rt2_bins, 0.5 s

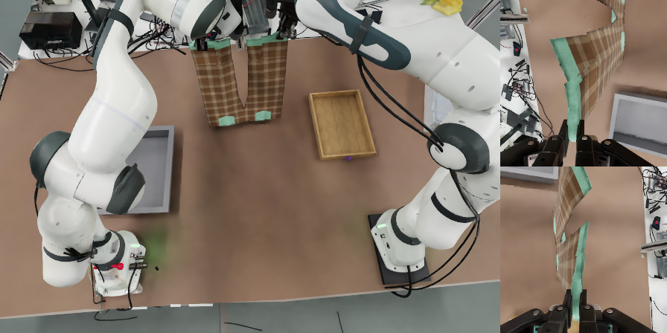R 518 -109 519, 21 20 -96, 98 0 22, 12. L 510 136 521, 30 25 -92, -95 0 -31, 12. Camera -183 30 1201, 38 -2 -92, -8 -100 -1

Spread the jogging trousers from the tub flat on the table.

0 88 127 103 128 151 127 255 88 128 103 128 162 128 254
